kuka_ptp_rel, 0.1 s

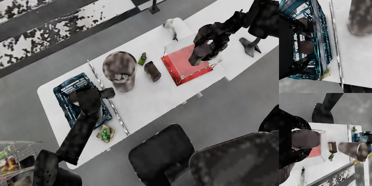R joints 66 -102 -40 -81 -39 -9 61, 413 -428 219, 7 49 -87, 99 -14 0, 65. L joints -62 37 -85 -86 -31 43 -81, 503 258 107, 5 25 -97, -98 18 -1, 88. Camera 208 104 956, 25 -16 -95, -54 -84 0

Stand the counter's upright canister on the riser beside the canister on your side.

R: PTP_REL {A1 0.65, A2 -0.39, A3 0.09, A4 0.68, A5 -0.30, A6 -0.64, A7 -0.31}
R: GRIP(50.5)
L: PTP_REL {A1 0.55, A2 -0.34, A3 0.06, A4 1.32, A5 0.26, A6 -0.71, A7 0.89}
L: GRIP(87.9)
